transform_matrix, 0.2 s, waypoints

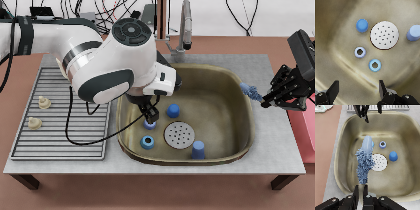R 390 -268 318, -1 57 -82, 100 1 0, 12. L 425 61 221, 18 0 -98, -80 -59 -14, 73. Camera -1 7 873, 56 1 -83, 2 -100 0
right matrix: -0.007 1.000 -0.011 0.390 0.819 0.012 0.573 -0.268 0.573 -0.005 -0.819 0.318; gripper: 0.012
left matrix: 0.580 -0.795 0.178 0.425 -0.808 -0.589 -0.003 0.061 0.107 -0.142 -0.984 0.221; gripper: 0.073

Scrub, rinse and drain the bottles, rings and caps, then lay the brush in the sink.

right matrix: -0.010 1.000 -0.011 0.390 0.817 0.015 0.576 -0.268 0.576 -0.003 -0.818 0.317; gripper: 0.000
left matrix: 0.609 -0.771 0.184 0.465 -0.788 -0.615 0.032 0.042 0.088 -0.164 -0.982 0.131
